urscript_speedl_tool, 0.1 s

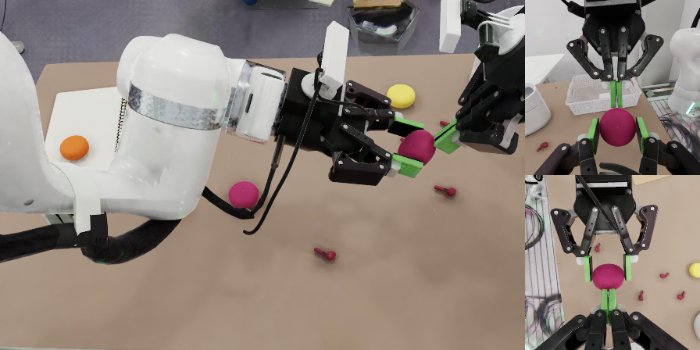R 175 461 400, -48 87 10, 20 0 98, 3. L 141 483 407, 94 28 -19, -20 0 -98, 49. Camera 694, -6 78 62, 100 8 0

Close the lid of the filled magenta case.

speedl(in_tool([-0.019, 0.002, -0.039, 0.00, 0.00, 0.00]), a=5) # right
rq_move(242) # right
speedl(in_tool([0.000, 0.000, 0.000, 0.00, 0.00, 0.00]), a=5) # left
rq_move(226) # left
